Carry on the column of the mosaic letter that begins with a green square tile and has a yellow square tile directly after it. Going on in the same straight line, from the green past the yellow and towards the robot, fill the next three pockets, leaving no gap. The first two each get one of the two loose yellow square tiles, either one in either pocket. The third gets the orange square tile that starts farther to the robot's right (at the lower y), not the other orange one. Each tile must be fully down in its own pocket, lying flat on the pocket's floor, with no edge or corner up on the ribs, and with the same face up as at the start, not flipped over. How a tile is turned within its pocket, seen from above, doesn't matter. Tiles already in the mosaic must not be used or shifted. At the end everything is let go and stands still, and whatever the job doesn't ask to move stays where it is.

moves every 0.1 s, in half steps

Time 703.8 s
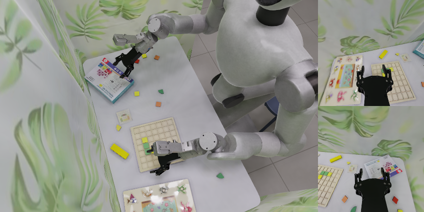C566 R452701389428559463454498589071e561691455 L491704286421560487483499599071e616692300

R507508512508488496464 L509494486
R513514525518476493464 L517486471
R516522549524472491475 L526478451
R519526557524470493493e467416615 L533474443
R521532563526472493500e473400615 L535472437e536466448
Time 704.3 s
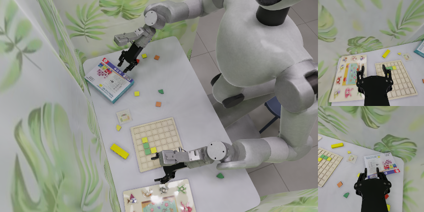C566 R456705396441568457435491575036e555679473 L496700277421560488483498599071e620689295

R523536565528472491500 L535472437e539460444
R523534561526472491500 L535472436
R525534561524470491500 L535472439
R525534561524470491500 L535472437
R523536561526472491500 L535474436e542448458
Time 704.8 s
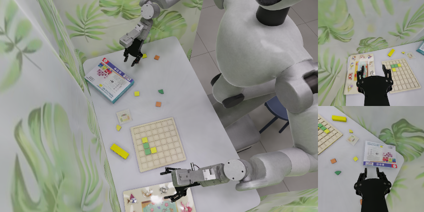C566 R463713409458581459416483552036e549654491 L504692262421560488484498599071e629680284

R525536559526472491500e471402531 L537474438e544442456
R525536559524472491500e471406523 L539476436
R525536559525470489500 L530480445
R527538559525470489500 L524484455
R525538557524470491500 L513492477e519466483
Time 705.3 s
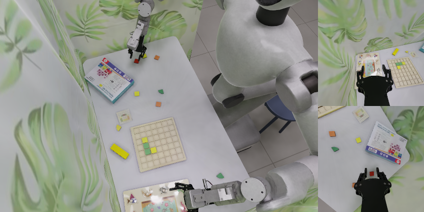C566 R469721422475591467405482524036e542635495 L511687250421560487483499599071e636670278

R526538555524472491500 L504498490e517468483
R526538555524472491500 L504502496
R520534553522470491500
R514532545520472491500e504542498
R509528532516476495500 Le509480488
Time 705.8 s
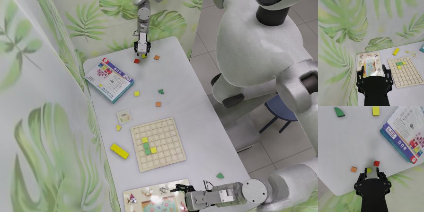C566 R476732437491598483401489494036e539633494 L512686249421560487483499599071e638666276

R501514514508486498500 Le509476486
R503516514508488496500 L502504498
R507522518510484496500
R507522512508486496500
R506516510506490496500 Le507478488
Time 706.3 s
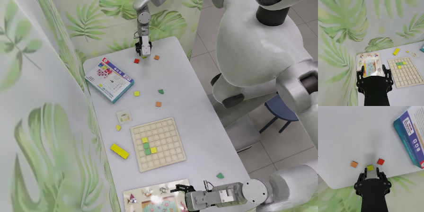C566 R478736441495599491402493482036e539638493 L512687249421560487483499599071e639664275

R502510506504494498500 Le509474486
R500510504506492498500
R502512502506490496500
R500514498506490496500
R498512502506488496500
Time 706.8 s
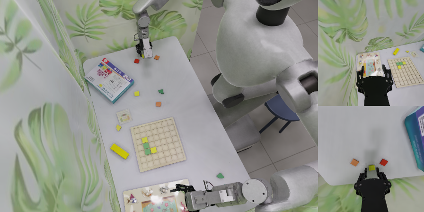C566 R479740443499600498404498472036e538644492 L512687249421560487483499599071e640661273

R500512500506488496500e486510491
R498508500504494498500e486498495 Le504482490
R494500498 Le504484492
R492496500
hold
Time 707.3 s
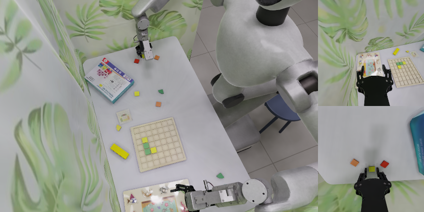C566 R479741443500600500405500468036e536645490 L512687249421560487483499599071e640659272

hold
hold
R498506502
R498512502500498500500
R500512498
R500512496
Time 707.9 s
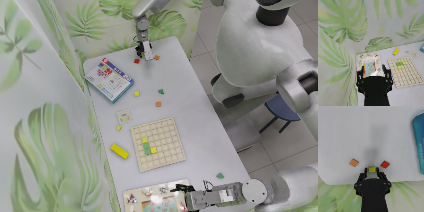C566 R479743443500600500405500468036e536645490 L512687249421560487483499599071e641659272

R500514498
R500512498e492496498
R500508498e492490500
R496500500
R496500500
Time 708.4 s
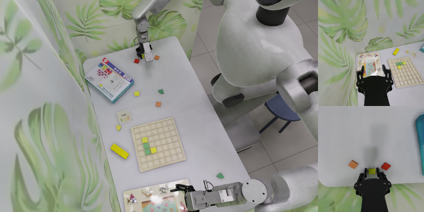C566 R479745443501600500405500467036e535645490 L512687249421560487483499599071e641659272

R498502500
R500504500
R500504498
R500506498
R500506498
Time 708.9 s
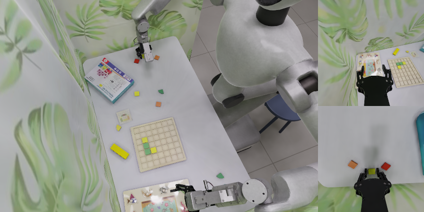C566 R479746443500600500405500468036e535646490 L512687249421560487483499599071e641659272

R500500500
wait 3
R500500498
R502498498
R502498498500500500480
R500498498500500500480
R500500500500500500486
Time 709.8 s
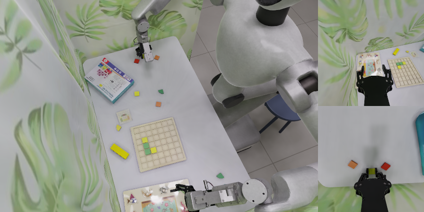C566 R479746443500600500405500467024e535645490 L512687249421560487483499599071e641659272

R500500500500500500492
R500500500500500500492
R500500500500500500492
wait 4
R500488500
R500476500
R503474474
R506480448498500502490
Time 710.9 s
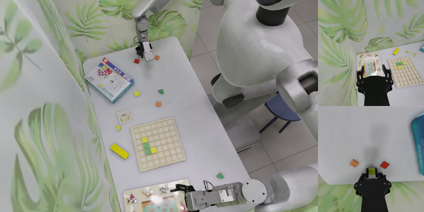C566 R479742441500600500405500468024e534645490 L512687249421560487483499599071e641659272

R509486424494500502490
R511490424
R510492418496500502490e477522479
R505494444e479504487
R498490448496498504490
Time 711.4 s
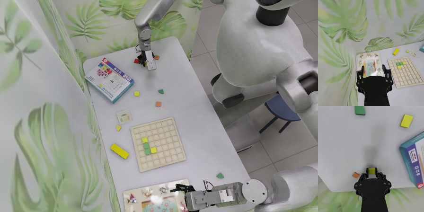C566 R482740425500600498405499469024e531650486 L512687249421560487483499599071e641659272

R501492436
R512494418494500500490
R507494444
R504496448e473502481
R507496436498500502490e463504472
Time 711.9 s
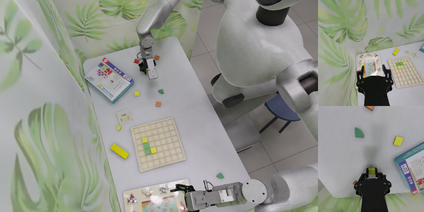C566 R485740411500600496405499470024e526655480 L512687249421560487483499599071e641659272

R503490422
R500492448
R506494446496500500490
R507496436e466506464
R510496420496500502490e458504454
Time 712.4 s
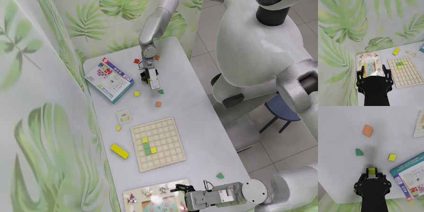C566 R487740396499600494404498471024e519659472 L512687249421560487483499599071e641659272

R496492450
R500494450
R505498438498502500490
R512496420494500500490e464506448
R504496448e471492467
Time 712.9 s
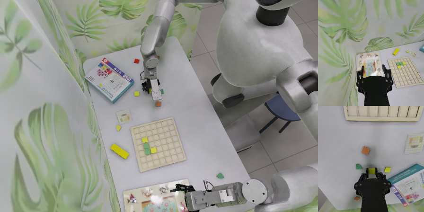C566 R489739381499600491404497471024e512661462 L512687249421560487483499599071e641659272

R498494452
R503496440
R511496422496500502490
R506496450
R506498450e480496461
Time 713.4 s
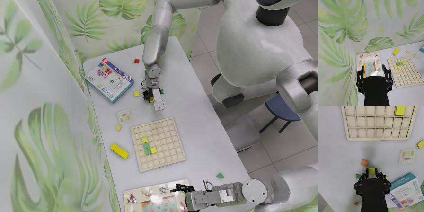C566 R491739368498599490404495472024e508663452 L512687249421560487483499599071e641659272

R505498438e476496447
R505494422496500504490
R504496448
R506500452
R507500440e489502443
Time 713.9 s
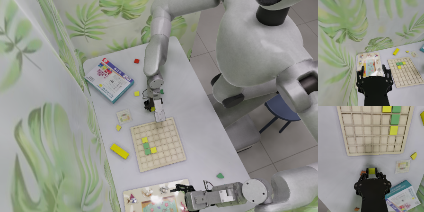C566 R492739356497599489404494473024e505665442 L512687249421560487483499599071e641659272

R511498422498500500490
R504496450
R510498450498500500490
R515504439498502500490
R522502421
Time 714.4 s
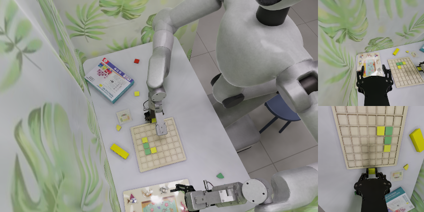C566 R493738339495599487404492473024e508671426 L512687249421560487483499599071e641659272

R522504451
R514500451496500500490
R511502440
R515500425496500500490
R508498450
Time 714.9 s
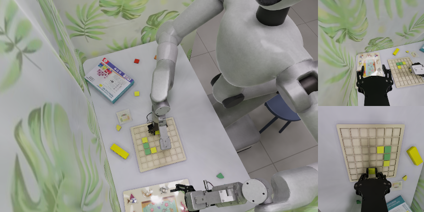C566 R497739326496599485404492474024e512673414 L512687249421560487483499599071e641659272

R506498450
R505502444498502502490
R509498438e504484448
R508498452e500480460
R497496470
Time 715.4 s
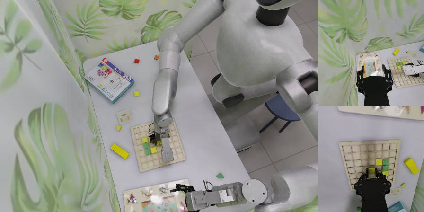C566 R499740313496599484404492475024e514671402 L512687249421560487483499599071e641659272

R501498474498500502490
R501502476
R503502478
R505502482
R503502484
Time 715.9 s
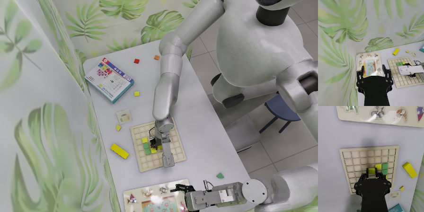C566 R500740308495598483404491475024e516671398 L512687249421560487483499599071e641659272

R501502484498500500490
R501500484e498492490
R503502486e496490490
R496498492
R496498496
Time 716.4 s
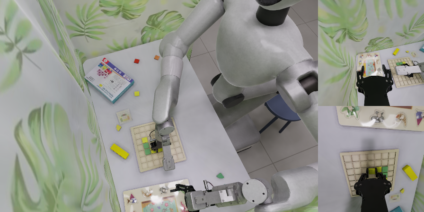C566 R500741306496598482403491475024e516670395 L512687249421560487483499599071e641659272

hold
hold
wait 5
R500504504498500502490
R498508506
R500514508
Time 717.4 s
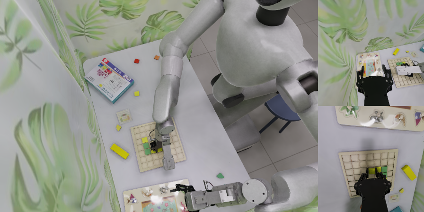C566 R500742306494598481404490475024e516670396 L512687249421560487483499599071e641659272

R500512504
R502510504
R504506504
R504504504
R502502504
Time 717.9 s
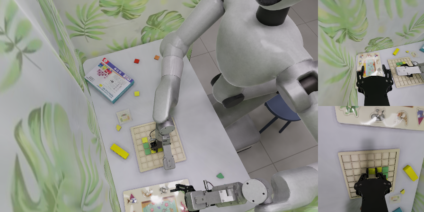C566 R500743306494598481404490475024e517671397 L512687249421560487483499599071e641659272

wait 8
R500502500
R500502502
R502502504
hold
hold
R500500502500500500514
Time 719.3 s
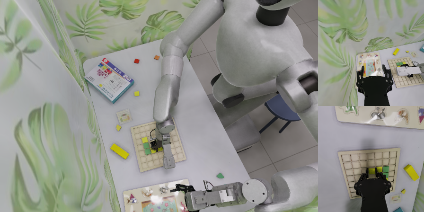C566 R500743307495598481404490475025e517672397 L512687249421560487483499599071e641659272

hold
hold
R502500500500500500493
R502500500500500500491
R500500500500500500493
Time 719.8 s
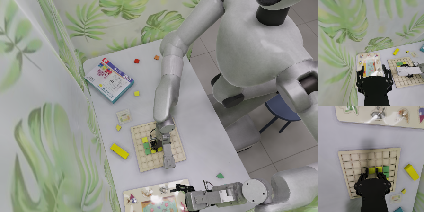C566 R500743307495598481404490475029e517672398 L512687249421560487483499599071e641659272

hold
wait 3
R502500500500500498500
R502500502500500494500
R504498502502500492500
R502498504502500494500
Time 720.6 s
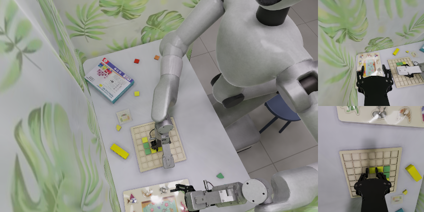C566 R501743308498598482403494475028e516671397 L512687249421560487483499599071e641659272

R502494502502500496500
R502490500500500494500
R496474496500500494508
R490460496502500492508
R488470495502500496506e478470491
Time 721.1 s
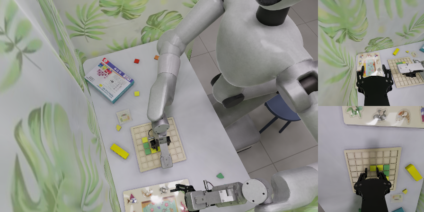C566 R501739308504599483403500475034e514668396 L512687249421560487483499599071e641659272

R492488496
R496498500
hold
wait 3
R489492524502504500500
R480488545504506500500
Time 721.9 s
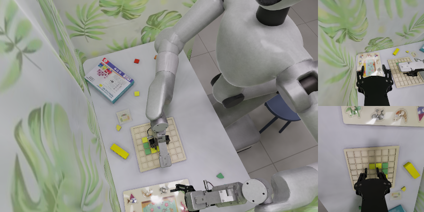C566 R500737310504599485403500477035e512666398 L512687249421560487483499599071e641659272

R471492563504504500500
R471496569504504500500
R469498571504504502500
R475502567504506500500
R481506567504506496500
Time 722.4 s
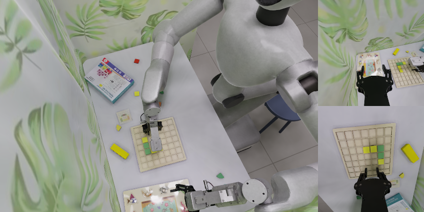C566 R492735327501599488402499480035e508668412 L512687249421560487483499599071e641659272

R481506567504504496500
R473504569504504500500
R473504571504504500500
R477506571
R475506571504504500500e481476557
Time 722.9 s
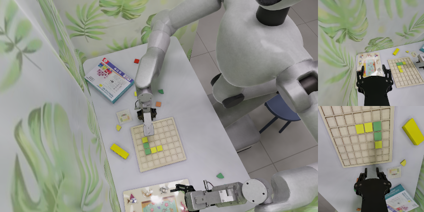C566 R486737343502600491401500483035e506668426 L512687249421560487483499599071e641659272

R475506571506504500500e480468555
R463500570506504504500
R467500567504504502500
R471504569
R475506569504504498500e492470550
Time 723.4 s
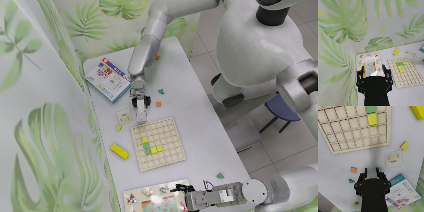C566 R479738360501600495401500487035e503663438 L512687249421560487483499599071e641659272

R475510569504506498500e490466546
R465502563506504504500
R476502551
R484504539
R491504528
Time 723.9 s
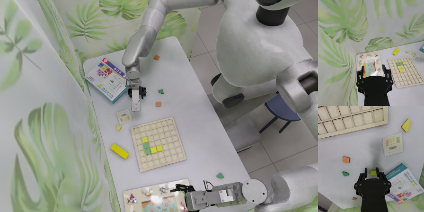C566 R472739373500600498401500489035e503657447 L512687249421560487483499599071e641659272

R495506522502502498500e494480510
R495506518e492478508
R485502519504502502500
R489502516
R493504514
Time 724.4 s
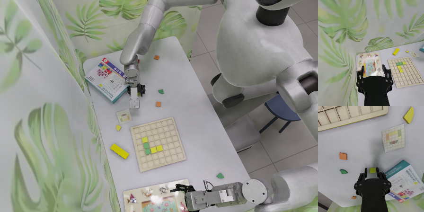C566 R471740378500600499400500490035e502655449 L512687249421560487483499599071e641659272

R493504516502502502500
R493506516
R500506510e496486504
R502504504e494486502
R494498502
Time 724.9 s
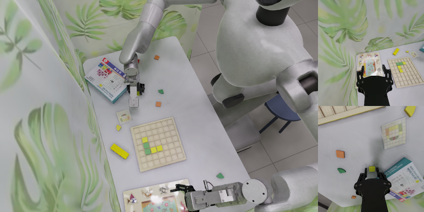C566 R470741380500600500400500492035e501653450 L512687249421560487483499599071e641659272

hold
hold
hold
R500506502
R500512502
R502514502
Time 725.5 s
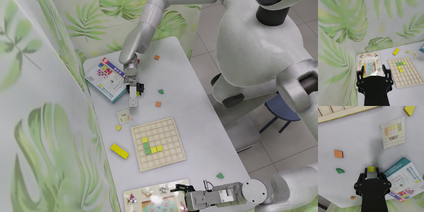C566 R470742380499600500400499491035e501653450 L512687249421560487483499599071e641659272

R504516500
R504516498
R504512498
R504508498
R502506498
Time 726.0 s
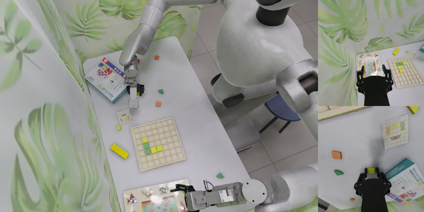C566 R470744380499600500400499491035e502654449 L512687249421560487483499599071e641659272

R502506498
R502504498e496494498
R504504498e496494498
R498502500
R500504500
